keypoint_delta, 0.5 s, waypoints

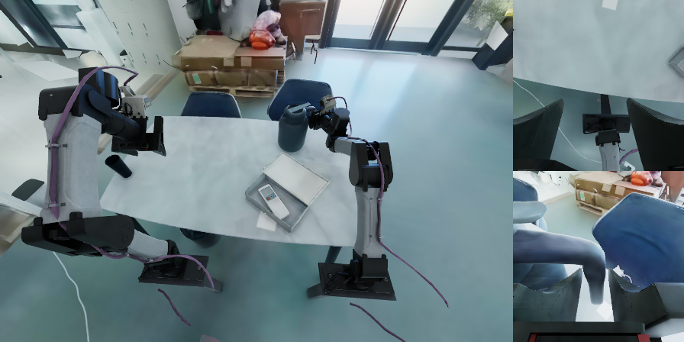R 237 611 762, -43 1 90, 90 -3 43, 36. L -351 428 393, 0 88 48, 100 1 -3, 87. Camera 744, -4 81 58, 100 4 0

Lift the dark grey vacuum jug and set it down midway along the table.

R492502503512500507497500498 L500500500
